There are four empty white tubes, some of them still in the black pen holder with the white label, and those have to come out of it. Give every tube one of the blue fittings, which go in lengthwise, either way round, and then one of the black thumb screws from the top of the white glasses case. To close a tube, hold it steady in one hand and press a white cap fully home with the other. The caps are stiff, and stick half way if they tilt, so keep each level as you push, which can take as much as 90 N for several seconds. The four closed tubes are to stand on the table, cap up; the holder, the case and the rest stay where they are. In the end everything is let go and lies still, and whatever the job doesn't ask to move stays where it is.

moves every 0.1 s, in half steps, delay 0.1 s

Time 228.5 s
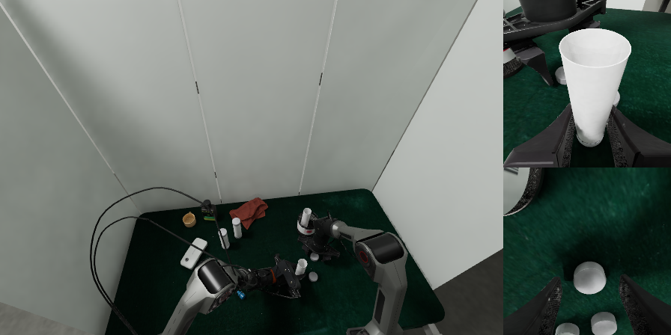C545 R560742351501600497589498454060 L543734334584544533537500407031

R502514499
R502508499
R502506499
R501506497
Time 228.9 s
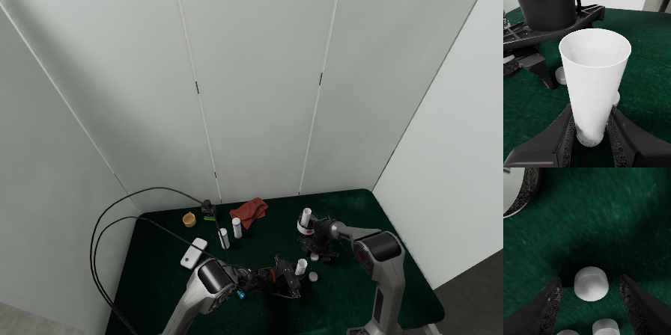C545 R560744352501600497589498454060 L543734334584544533537500407031

R501506497
R501506497502500499460
R502504499502500499460
R502502499500500500460
R502500499500498500468
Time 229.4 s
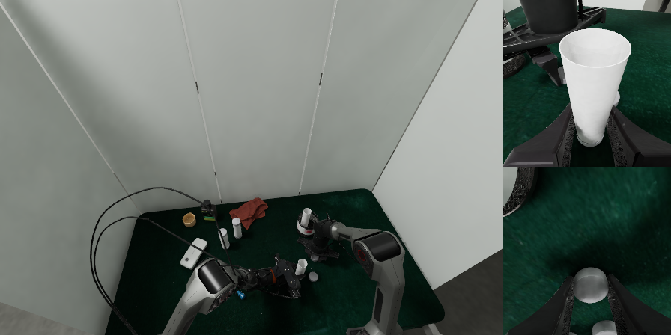C545 R560744351501600498588498453034 L543734334584544533537500407031

R502500499500498500468
R500500500500500500468
R497470499
R495438498502502499490
R478402491509508500490
R463378485513514500490
